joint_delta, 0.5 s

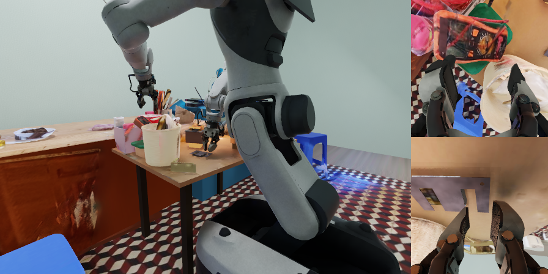R joints -25 -85 -41 -83 142 -8 -39, 180 38 39, 3 22 -98, -98 -18 -7, 26. L joints 44 -39 -33 -99 33 -10 -58, 436 199 256, 27 -30 -91, -76 -65 -1, 59. Camera -515 811 352, 66 -71 -23, -74 -68 0

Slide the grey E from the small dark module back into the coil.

R475504492542490512543497 L500500500500500500500501
